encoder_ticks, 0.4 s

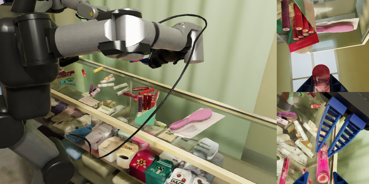R joints 85 -147 -77 -64 -1 -80 -62, 424 -146 240, -11 90 -42, 68 38 63, 27. L joints -97 63 -84 -108 -70 -26 113, 418 -66 211, 23 -74 -63, 97 22 10, 15. Camera -156 -1016 648, 47 74 -48, 84 -54 -1
3016,371,1175,1324,2033,1138,1341,27,943,2761,1094,824,1250,1748,3328,15

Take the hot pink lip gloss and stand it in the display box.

3012,370,1160,1288,2011,1165,1356,28,960,2768,1165,848,1323,1683,3413,0
